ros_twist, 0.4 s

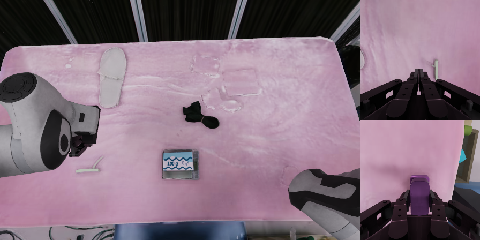R 293 -416 33, -1 0 -100, -99 -11 1, 29. L 410 284 161, -1 0 -100, -100 -4 1, 1. Camera 216 -15 858, 37 4 -93, 5 -100 -2

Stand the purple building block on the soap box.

right_twist: {linear: {x: 0.034, y: 0.149, z: 0.144}, angular: {x: -0.01, y: 0.01, z: -0.02}}
right_gripper: {position: 0.000}
left_twist: {linear: {x: 0.000, y: 0.000, z: 0.000}, angular: {x: 0.00, y: 0.00, z: 0.00}}
left_gripper: {position: 0.001}
